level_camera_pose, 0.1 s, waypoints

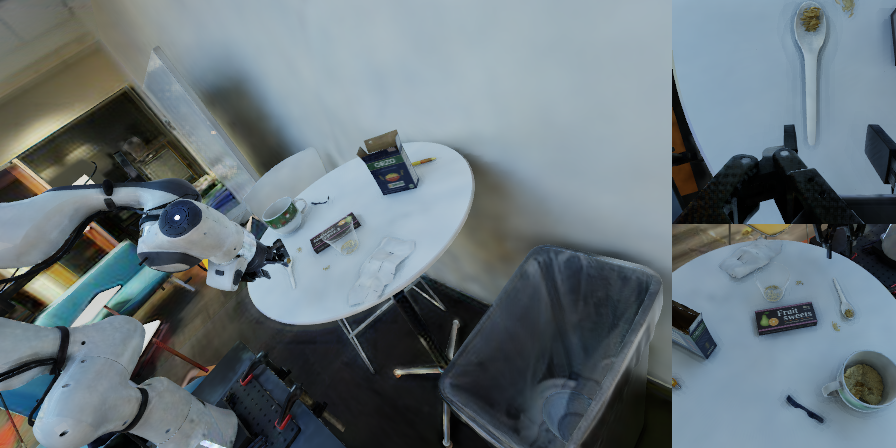R -421 425 623, -14 84 52, 96 -1 29, 50. Camera 515, -29 50 82, 87 50 0
R395606406486584552596499529050

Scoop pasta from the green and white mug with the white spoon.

R394600406484584552596500528050
